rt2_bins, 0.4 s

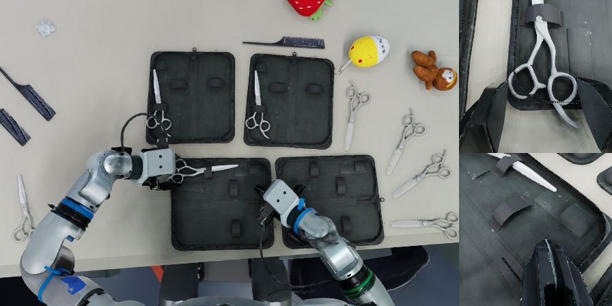R 226 -99 15, 59 58 -57, 71 -71 1, 0. L 283 80 17, -1 -67 -74, -100 1 0, 55. Camera 152 -9 845, 19 -4 -98, -9 -100 2

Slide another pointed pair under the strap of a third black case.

0 128 128 128 127 127 128 255 127 119 128 128 125 131 211
